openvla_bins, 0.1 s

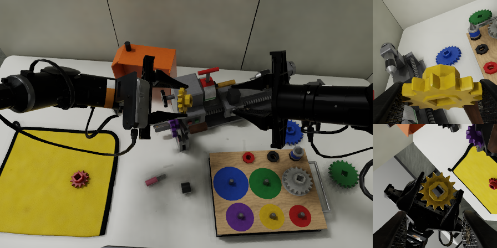R 99 -46 520, -78 -11 61, 9 95 28, 41. L -10 -46 576, 94 8 33, -3 99 -14, 53. Camera 708, 0 -51 -86

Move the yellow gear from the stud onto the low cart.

128 128 128 128 128 128 107 132 127 125 132 130 129 31
